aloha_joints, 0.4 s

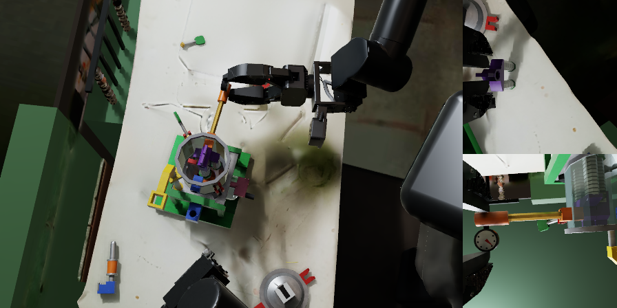R joints 118 -111 -61 -136 0 54 -60, 423 -216 188, 97 24 -2, 4 -5 100, 52. L joints 61 139 39 -126 -147 -34 38, 352 177 106, -4 -6 -100, 87 -49 -1, 17. Camera 304 198 1105, 8 -29 -96, -97 -26 0
[1.062, 2.418, 0.679, -2.195, -2.573, -0.593, 0.671, 0.21, 2.057, -1.932, -1.063, -2.376, -0.004, 0.951, -1.054, 0.63]

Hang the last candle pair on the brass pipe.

[1.063, 2.419, 0.681, -2.195, -2.573, -0.594, 0.671, 0.00, 2.057, -1.932, -1.063, -2.376, -0.004, 0.951, -1.054, 0.46]
